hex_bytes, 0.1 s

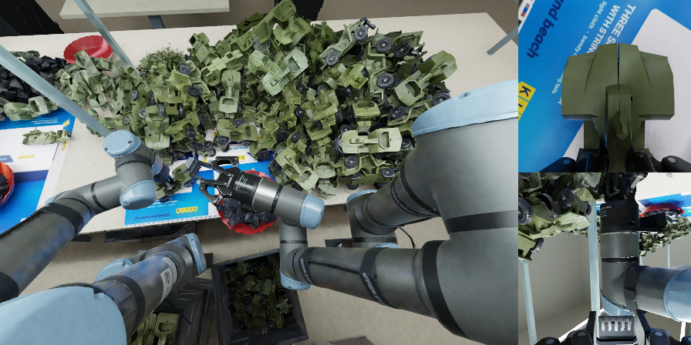R -151 452 186, -93 7 37, -37 -1 -93, 37. L -334 715 238, 0 100 0, -62 0 79, 17. Camera 759, 2 93 37, 100 -2 0

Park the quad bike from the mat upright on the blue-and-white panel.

800800800800800800FE780C7F27408028017E3FF3
